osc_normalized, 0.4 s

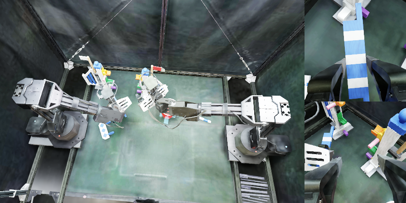R 166 83 230, 57 62 -53, 74 -68 0, 60. L 146 233 93, 58 30 -76, 59 -79 14, 33. Camera -229 14 984, 42 2 -91, 8 -100 1

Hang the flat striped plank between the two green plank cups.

[0.000, 0.000, 0.000, 0.000, 0.000, 0.000, -1.00, 0.073, 0.000, 0.024, -0.094, -0.323, 0.280, 1.00]
